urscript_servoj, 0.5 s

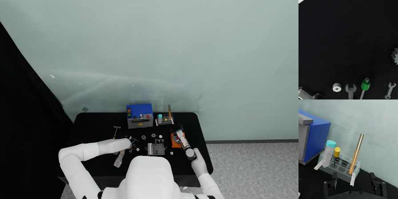R joints 11 34 -25 -81 14 -9 0, 592 -213 131, 94 34 -6, 34 -87 35, 69. L joints -77 47 99 -104 60 -37 -46, 430 135 62, 32 -15 -94, 41 91 0, 8. Camera -103 12 1194, 69 0 -73, 3 -100 2
servoj([0.1920, 0.5935, -0.4395, -1.4188, 0.2482, -0.1572, -0.0082]) # right
rq_move(0) # right
servoj([-1.3373, 0.8253, 1.7336, -1.8223, 1.0533, -0.6522, -0.8055]) # left
rq_move(224) # left

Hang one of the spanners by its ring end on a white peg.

servoj([0.1858, 0.6283, -0.4430, -1.4683, 0.2600, -0.1197, 0.0416]) # right
rq_move(145) # right
servoj([-1.3568, 0.7855, 1.8612, -1.8787, 1.6212, -0.7980, -0.2668]) # left
rq_move(255) # left
